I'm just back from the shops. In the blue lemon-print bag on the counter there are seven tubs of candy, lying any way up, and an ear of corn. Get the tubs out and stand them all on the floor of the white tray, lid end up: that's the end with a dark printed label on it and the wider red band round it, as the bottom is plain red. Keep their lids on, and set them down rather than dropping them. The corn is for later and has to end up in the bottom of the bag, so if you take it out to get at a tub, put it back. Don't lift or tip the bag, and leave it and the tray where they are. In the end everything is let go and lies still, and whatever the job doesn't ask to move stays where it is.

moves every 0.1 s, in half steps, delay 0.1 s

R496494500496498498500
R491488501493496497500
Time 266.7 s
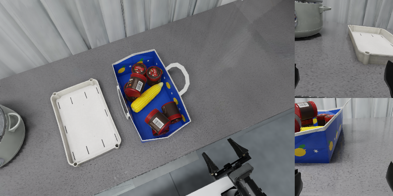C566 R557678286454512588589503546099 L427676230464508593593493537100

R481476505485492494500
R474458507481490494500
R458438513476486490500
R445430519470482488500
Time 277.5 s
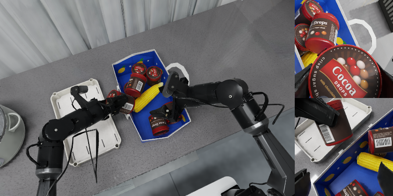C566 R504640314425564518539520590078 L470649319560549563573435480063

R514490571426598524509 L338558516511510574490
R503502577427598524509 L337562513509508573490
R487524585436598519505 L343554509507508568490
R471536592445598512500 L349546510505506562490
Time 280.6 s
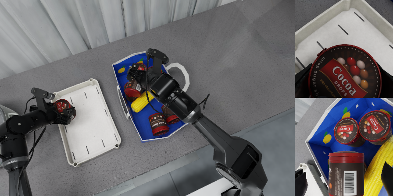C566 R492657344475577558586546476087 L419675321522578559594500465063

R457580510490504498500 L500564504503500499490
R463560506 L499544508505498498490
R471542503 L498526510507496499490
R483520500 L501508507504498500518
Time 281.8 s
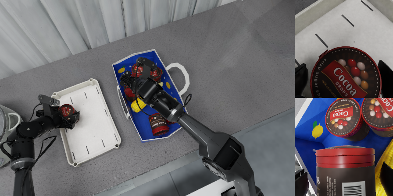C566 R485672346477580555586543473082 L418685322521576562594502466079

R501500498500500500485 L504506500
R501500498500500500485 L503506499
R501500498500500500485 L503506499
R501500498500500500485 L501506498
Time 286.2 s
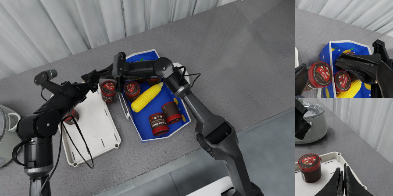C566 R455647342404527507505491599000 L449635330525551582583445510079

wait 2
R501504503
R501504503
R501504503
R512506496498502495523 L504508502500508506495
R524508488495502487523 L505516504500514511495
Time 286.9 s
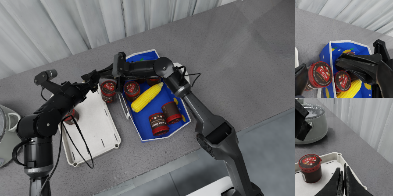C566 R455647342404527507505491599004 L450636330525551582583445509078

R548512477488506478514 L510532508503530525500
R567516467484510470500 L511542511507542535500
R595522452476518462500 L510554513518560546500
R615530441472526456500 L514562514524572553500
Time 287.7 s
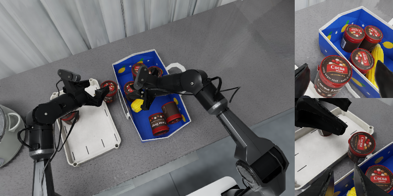C566 R485650325422560516526508596022 L454655334549553569586485451075

R635532449493554484500 L517516496527544518500
R636530454499554491500 L514500493522532509500
R632524457507554499500 L513488490514520503500
R629520460512552503500 L511484489507514499500
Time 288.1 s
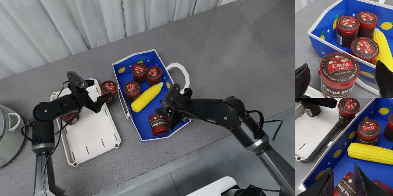C566 R509649311433565534552509585022 L455661335557550565574503433075

R614516469514546508500 L511486489503510497500
R602514479515540511500 L511486489502508494500
R577516492516532509500 L509484489502508494500
R559516503515526506500 L509484489500508494500
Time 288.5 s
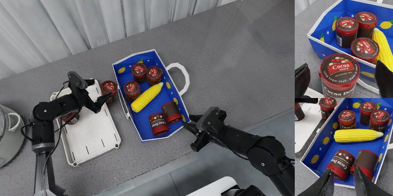C566 R528647299438556554570509571022 L455661335558550565572505431075

R538518518510520502500 L509488489500506496500
R524520525505514498500 L506492491
R512522535502510494500 L503494497
R504526538500508494500 L502496496
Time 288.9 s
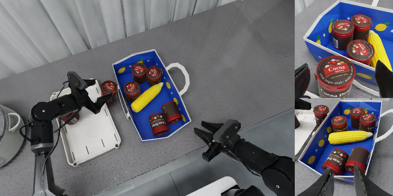C566 R535645295439549562575509566022 L456660334561548563571503429075

R499528540499506493500 L501496498
R499526540499506491500
R499524540499506491500
R499524540499506491500
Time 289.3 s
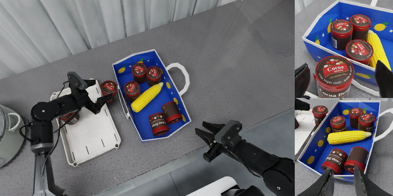C566 R536645295440548563576509565022 L456660334561548563570503429075

R497522533499504493500
R496520524498502495500
R497514514
R500508506
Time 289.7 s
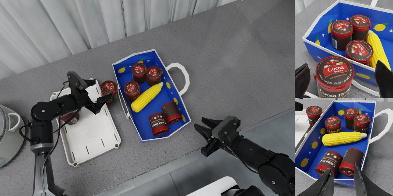C566 R535647298442549565577508563022 L456659334561548563570503429075

hold
hold
hold
hold
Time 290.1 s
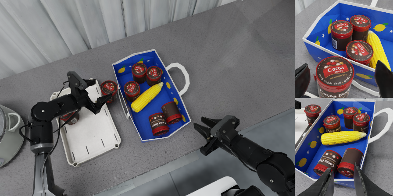C566 R535648299442550565577507563022 L456659334561548563570503429075

L504506510503502497500
L509514521509506495500
L520528536516512487500
L528544548520518482500
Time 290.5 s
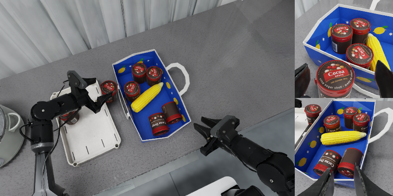C566 R535648299442550565577507563022 L457659336563545563569505428075

L525562540515516485500
L520572525506514490500
L513564516502508496500
L508554512
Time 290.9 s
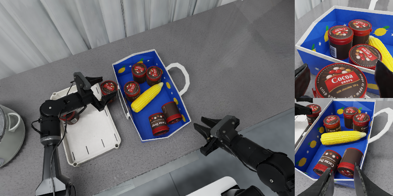C566 R535648299442550565577507563022 L460669341571536561564505423075

L508534507
L507518503
L508512501497500497492
L508512501497500497492
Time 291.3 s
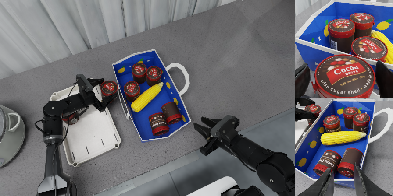C566 R535648299442550565577507563022 L459673342571536560563506422073

L508510501497500497485
L511510500497500497485
L509508499498500499485
L504508500498500499492
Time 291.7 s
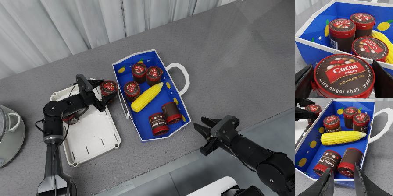C566 R535648299442550565577507563022 L459673343571535561564505423065

L504508500497502501492
L500480496502498501492
L493452491507496499490
L483448484502488501490
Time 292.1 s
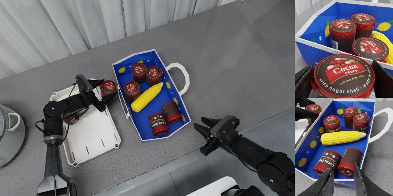C566 R535648299442550565577507563022 L459673343571535561564505423065

L472442478498480504490
L450436464486458507490
L428436455475440509490
L407448443472420506490
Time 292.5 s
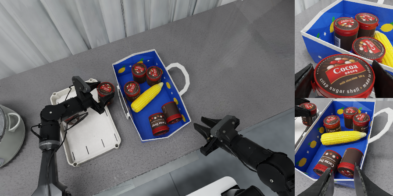C566 R535648299442550565577507563022 L456669338561542567574500433065

L395464435472408504490
L391476428487404501490
L392482426501404503490
L398476426522414505490
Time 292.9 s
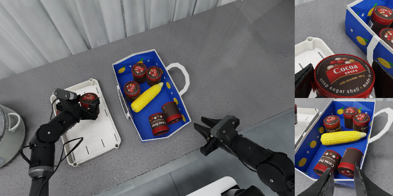C566 R535648299442550565577507563022 L442666325524556579597492476065

L404466428536424506490
L418458436550446514490
L431452446556462521490
L450452463554482526490
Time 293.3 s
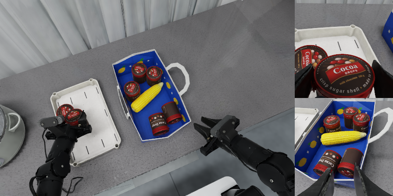C566 R535648299442550565577507563022 L430667310490548587598491516065

L468454478549494529490
L483454493541502527490
L486454503533504524490
L489452511527504519490
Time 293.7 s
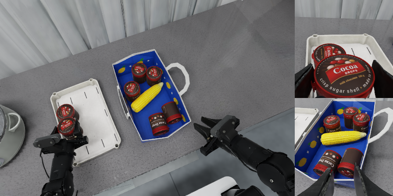C566 R535648299442550565577507563022 L426667303481534592597494522065

L493452517523506518490
L495454517520506519490
L495456517518506518490
L495458517518506518490
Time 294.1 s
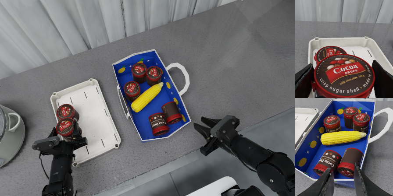C566 R535648299442550565577507563022 L425666302481531593597495522065

L498462516517504516490
L500468515514504512490
L499480513510502508490
L501490509505502504490
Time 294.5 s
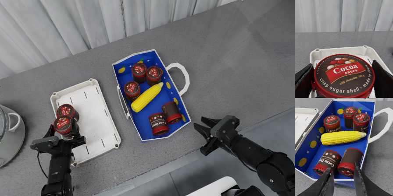C566 R535648299442550565577507563022 L424662304481523595598499520065

L500498504
hold
hold
hold
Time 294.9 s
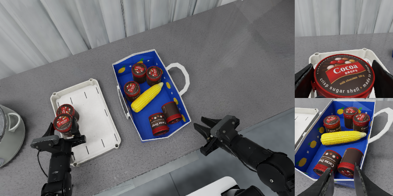C566 R535648299442550565577507563022 L425661305481522596598500519065

hold
R490502504494496498500 L499518497
R482504508490494498500 L500534496498500499490
R470502525487490490500 L500564494
R464500540487488484500 L500588489494500498490
R452498560488482478517 L502592490
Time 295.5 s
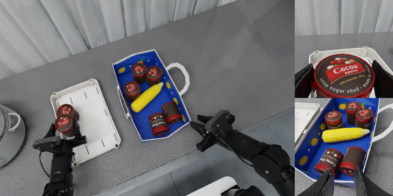C566 R532650302442556560576509565022 L424666305481521596598501519065

R441504575485476472517 L502584490
R432498587488472471522 L502560494
R428496592492468473515 L503542497502500501490
R424490596499468476521 L503524497500500500514
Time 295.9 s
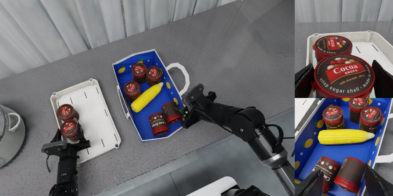C566 R522652318445569547569505572049 L424678304481522596598501520065

R424482596504468480515 L504516495500500500512
R424472596510470487519 L505512493498500499507
R425464593514472493514 L506518491
R434458583520478499506 L506514491488502497500
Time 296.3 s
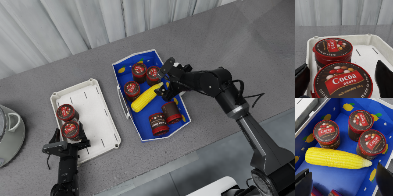C566 R508655340446575538557499582076 L424678305481518596598501520075

R439452570519484506500 L505508489484504496500
R453446552517492511500 L502488468480504496500
R464440535514498514500 L499462450478502495500
R477436514509500515500 L499448413471498497500
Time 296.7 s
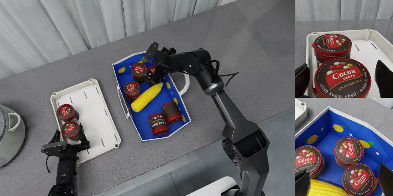C566 R498658357444573539551494586079 L424676302482524595598501518075

R487430499507502514500 L500450383462494498500
R498428484508502512500 L508450363457492493500
R504424476509500510500 L515452353457494489500
R504422474510498508500 L523456354462498487500
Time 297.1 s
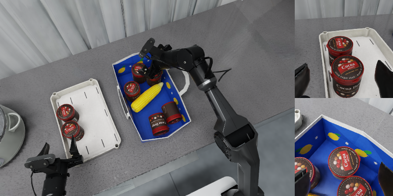C566 R495660362442572540553496585079 L425662285480537591598503520075

R504422474510500508500 L531454361469502487500
R504422474510500508500 L532468385474506489500
R505422472510498508500 L525482407477506493500
R506428474510498508500 L519500437481506494500
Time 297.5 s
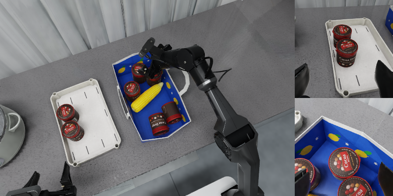C566 R495659361442571540553496585079 L428649263482546587598501520075

R504440480509498506500 L517512459483506495500
R503464488505500504500 L510522480484504496500
R500490494 L507528492485502494500
L504530500485502494500
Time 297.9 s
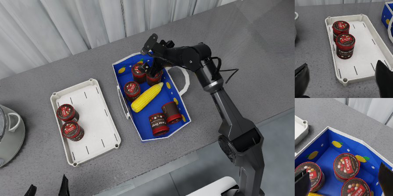C566 R496650359439567543553494585079 L430645256483548586598502518075

R499506502 L504530502485502494500
R499506502 L504528502487502495500
R499504502 L505530504487502495500
R499504502 L505526504489502495500
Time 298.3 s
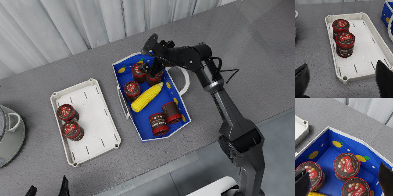C566 R496650358440567542553494585079 L430646256483549585598501518075

L503520503491500496500
L501514503494500498500
L501508503
L499504502
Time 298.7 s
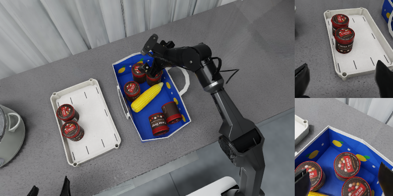C566 R496650358440568542553495585079 L430648255484552584598501518075

hold
hold
hold
R495514507499498497500
R491526511
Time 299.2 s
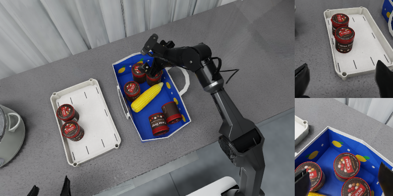C566 R496650359439567542553494585079 L430648256484553584598501518075

R482546518495498496500
R477558525495496496500
R468576530496494494500
R465586533496494494500
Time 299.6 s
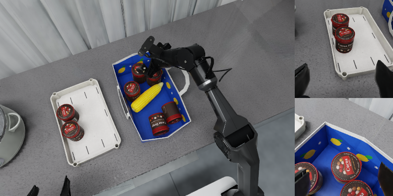C566 R493659362441570540553497585079 L430648256484553584598501518075

R465584529495494496500
R469576524497496497500
R474558517499496497500
R478544512
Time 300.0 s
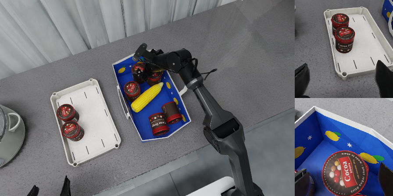C566 R488675367442574535552500586079 L430648256484553584598501518075

R484530507503496499500
R490522504
R494512500
R496502498
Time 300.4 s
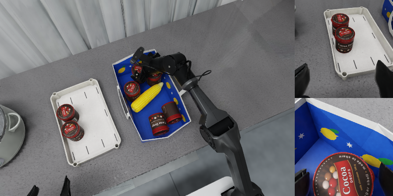C566 R486682369442574535552500586079 L430648256484553584598501518075

R498494495501496498492
R498492495500496500492
R498488495500496500485
R499488493501496498485
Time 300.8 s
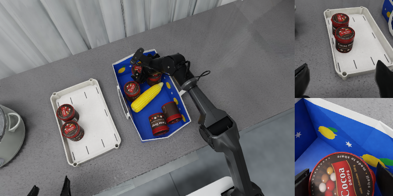C566 R486684369442574535552500586069 L430648256484553584598501518075

R500490494501498498485
R502490496501498498485
R502492496503498499492
R501492498503500499492
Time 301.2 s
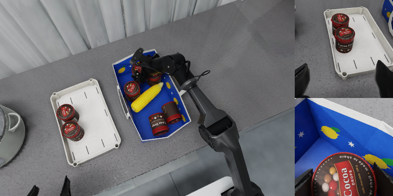C566 R486683368442574533550501586064 L430648256484553584598501518075

R497464503506502507492
R493436508510502513490
R493420508512502513490
R494412504511504515490
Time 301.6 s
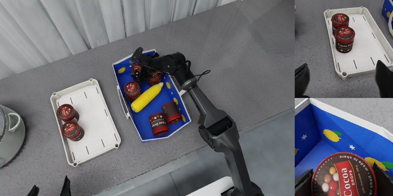C566 R485679368441572535550498587064 L430648256484553584598501518075

R499412502511506515490
R506412502512508513490
R502398501519510512490
R499388497527512509490
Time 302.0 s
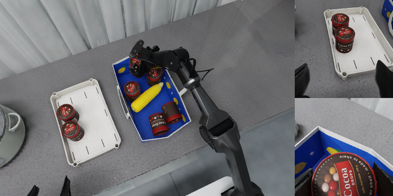C566 R484667369438567540551496586064 L430648256484553584598501518075

R475388472527508509490
R452388453526506511490
R421410418511500515490
R402432395501498518490
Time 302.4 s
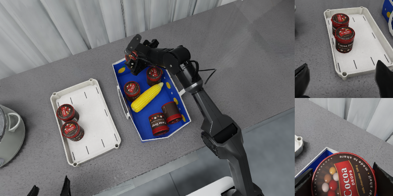C566 R480651363437560549554488583064 L430648256484553584598501518075

R392462383491496518490
R389480379484496517490
R398516380482496508490
R409546385481498499490
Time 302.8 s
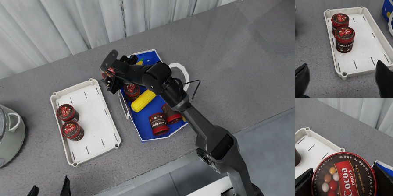C566 R462647340431560541550497587064 L430648256484553584598501518075

R426574401485498489490
R436588413490498483490
R454578438498498484490
R464566455502498486490
